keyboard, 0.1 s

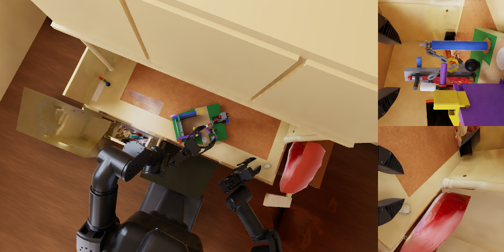R 384 1067 -87, 79 46 40, 50 -10 -86, 40. L 111 927 76, 77 17 62, -63 -1 78, 70. Camera 1126, 0 99 12, 100 0 0

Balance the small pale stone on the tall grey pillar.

R> d7 s5 i1 e3
